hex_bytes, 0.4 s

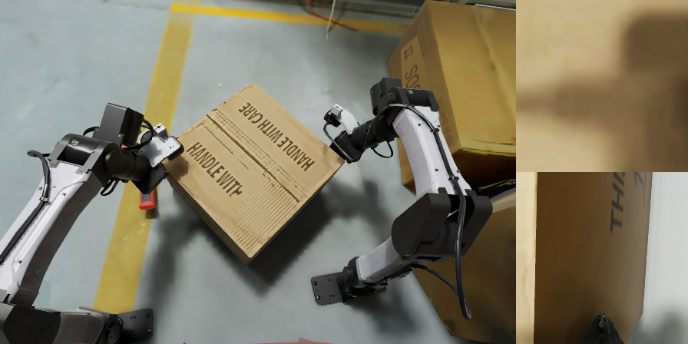R 239 653 337, -50 87 1, 63 36 69, 0. L -184 652 267, 26 93 26, 71 0 -71, 0. Camera 822, 7 92 39, 100 -8 0

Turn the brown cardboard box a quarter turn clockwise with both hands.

73076E8137C87DE979FFF89171588274781E98BFFF
